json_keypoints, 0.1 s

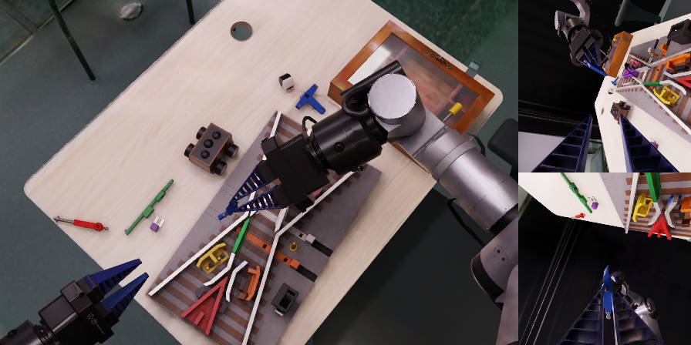R 399 -144 192, 11 88 -46, -94 -7 -35, 13. L 376 35 192, 18 -97 -17, -41 8 -91, 36. Camera 169 -56 1024, 29 -16 -94, -48 -88 0
{"right": {"points": [385.8, -250.4, 246.4, 414.0, -143.4, 197.3, 383.0, -145.6, 185.7]}, "left": {"points": [353.9, 151.1, 211.4, 364.2, 36.9, 166.1, 387.3, 32.6, 217.0]}}

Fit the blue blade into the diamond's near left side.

{"right": {"points": [385.8, -232.3, 235.6, 408.4, -120.9, 196.0, 390.8, -122.5, 186.6]}, "left": {"points": [355.4, 153.0, 209.7, 366.0, 38.7, 164.6, 390.4, 34.9, 216.5]}}
